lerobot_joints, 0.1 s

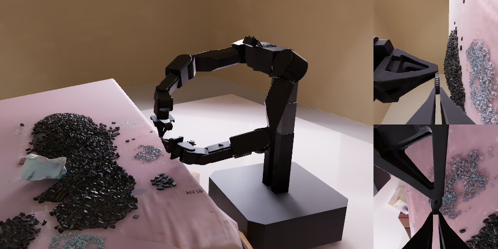R joints -80 0 103 -43 -69 45 70, 551 -2 99, 7 -12 -99, 100 5 7, 7. L joints 32 -16 -39 52 -54 23 46, 548 41 85, 41 -90 11, 9 -8 -99, 6. Camera 1043 1681 791, -33 -88 -34, -94 35 0
{"right_j1.pos": -79.9, "right_j2.pos": 0.2, "right_j3.pos": 102.5, "right_j4.pos": -42.8, "right_j5.pos": -69.3, "right_j6.pos": 45.4, "right_j7.pos": 69.9, "right_grip.pos": 7, "left_j1.pos": 32.4, "left_j2.pos": -15.7, "left_j3.pos": -39.5, "left_j4.pos": 52.4, "left_j5.pos": -54.3, "left_j6.pos": 22.6, "left_j7.pos": 46.5, "left_grip.pos": 6}

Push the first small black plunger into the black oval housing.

{"right_j1.pos": -79.8, "right_j2.pos": -0.6, "right_j3.pos": 102.6, "right_j4.pos": -41.8, "right_j5.pos": -69.3, "right_j6.pos": 45.9, "right_j7.pos": 69.8, "right_grip.pos": 0, "left_j1.pos": 32.3, "left_j2.pos": -15.4, "left_j3.pos": -39.5, "left_j4.pos": 52.6, "left_j5.pos": -54.3, "left_j6.pos": 22.7, "left_j7.pos": 46.4, "left_grip.pos": 0}
